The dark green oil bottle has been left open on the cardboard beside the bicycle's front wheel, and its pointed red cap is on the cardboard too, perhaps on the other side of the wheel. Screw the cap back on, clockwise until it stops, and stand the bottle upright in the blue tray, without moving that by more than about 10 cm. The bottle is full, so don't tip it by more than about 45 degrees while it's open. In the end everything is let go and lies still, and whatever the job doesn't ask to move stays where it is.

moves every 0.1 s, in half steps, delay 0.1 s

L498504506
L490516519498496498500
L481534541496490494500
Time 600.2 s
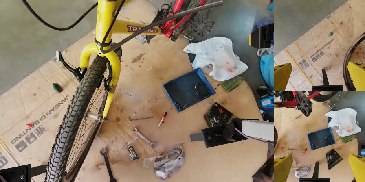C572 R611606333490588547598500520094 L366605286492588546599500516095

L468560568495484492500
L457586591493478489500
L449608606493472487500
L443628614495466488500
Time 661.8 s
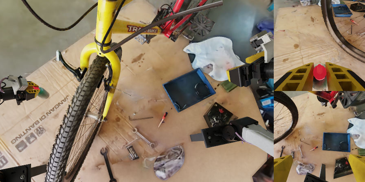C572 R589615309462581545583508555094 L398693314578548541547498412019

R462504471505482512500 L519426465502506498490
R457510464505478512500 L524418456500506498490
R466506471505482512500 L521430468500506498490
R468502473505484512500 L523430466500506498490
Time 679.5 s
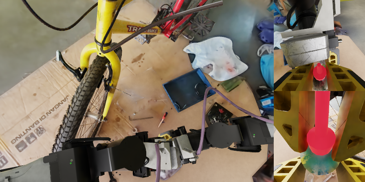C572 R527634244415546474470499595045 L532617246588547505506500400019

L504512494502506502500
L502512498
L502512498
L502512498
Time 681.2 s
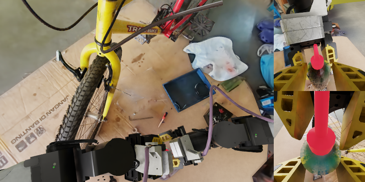C572 R525627243411538473469496595045 L524609244590544505505501400042

R517594539501498482500 L425486506497488508500
R514602551501496486500 L423502508497488514500
R505566535500494494500 L437512509497488514500
R502550526498488500500 L453514510497490512500
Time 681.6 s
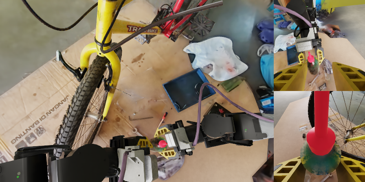C572 R528642252415547476472498596045 L517604243590542507508501400042

R500546530498486504500 L467520509497492512500
R503562540498486502500 L473526510497494512500
R506552527498490500500 L473526510497494512500
R508546523498486502500 L475524510497494512500
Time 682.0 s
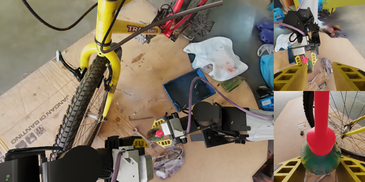C572 R528651260416547474471499596045 L515604243590543508509501400042

R510544529498486504500 L477518508497496510500
R511558543498486504500 L484506505
R514550529498490500500 L490498501
R518546522498488502500 L496496500
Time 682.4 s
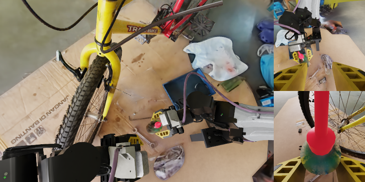C572 R529659267416547473470500595045 L513606244588547510511500401042

R520542528498488504500
R527558540496488502500
R524550528496490500500
R528544520496490502500
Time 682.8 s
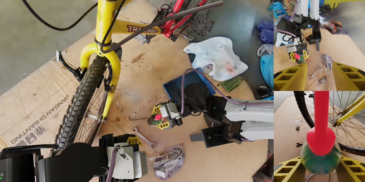C572 R532666275416546473470500595045 L512606244588547510511500401042

R532542523498490504500
R541556533496494502500
R536548521494494498500
R537546515494494500500
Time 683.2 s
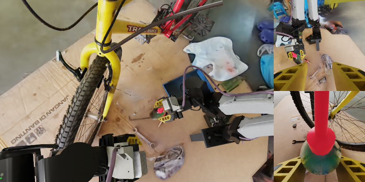C572 R536672283415546475471499596045 L512606244588547510511500401042

R541544519494494502500
R550560528492498499500
R541548515490498497500
R539544509492496499500
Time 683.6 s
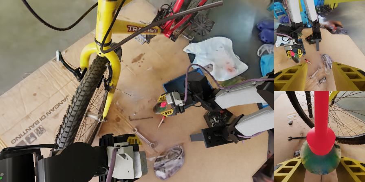C572 R541679291414546478475498597045 L512606244588547510511500401042

R541544513492498501500
R550556524490500501500
R539544515490500501500
R535538513492498503500
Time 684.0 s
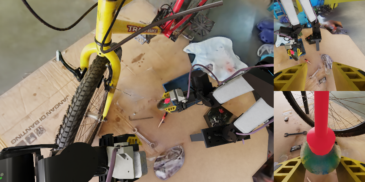C572 R548687297413547483480499598045 L512606244588547510511500401042

R539540515492500503500
R546554522488502503500
R539542509486502501500
R538542503486500503500
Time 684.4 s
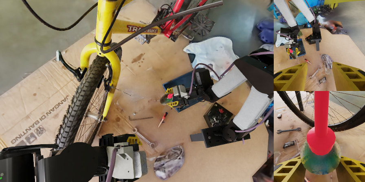C572 R553693305412547489485495599045 L512606244588547510511500401042

R542544501484502503500
R550558506480504502500
R541544495480504502500
R537542493480502504500
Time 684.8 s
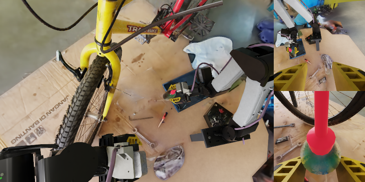C572 R559700313412548495490493599045 L512606244588547510511500401042

R539544493479504506500
R546556502475508506500
R537542489475506506500
R533540487475504506500
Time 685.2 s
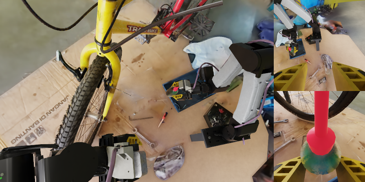C572 R566708320412548501496492600045 L512606244588547510511500401042

R535542489475506508500
R543556495475510508500
R533542483473508508500
R530540480473508510500
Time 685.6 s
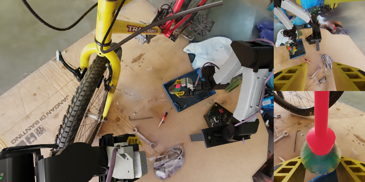C572 R572715327413548506502490600045 L512606244588547510511500401042

R531542486473508510500
R537554495473510512500
R530540482473510512500
R526540478473510512500
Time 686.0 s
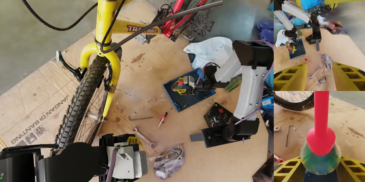C572 R579723334413549512508489599045 L512606244588547510511500401042

R526542480473510514500
R531556490473512514500
R524540482473510514500
R524540480473510514500
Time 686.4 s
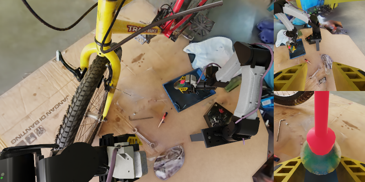C572 R585730340415549518514488598045 L512606244588547510511500401042

R522544482473512516500
R525554488473514516500
R516544475471510516500
R514534473471510516500
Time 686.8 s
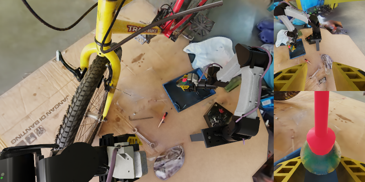C572 R590737345416549524520487597045 L512606244588547510511500401042

R506530470470508518500
R505532468472508518500
R503530462470508518500
R499526458470508518500
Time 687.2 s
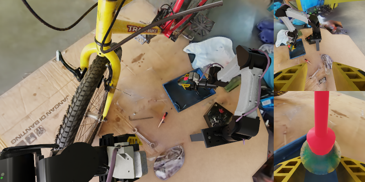C572 R594741349417549527523487596045 L512606244588547510511500401042

R495520459470506518500
R493520461470506518500
R493520459470506518500
R493520457470506518500
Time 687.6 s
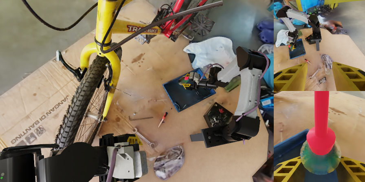C572 R596743351417548529526487596045 L512606244588547510511500401042

R494520455470506518500
R490516453470504518500
R488512453472504518500
R484510451472502518500
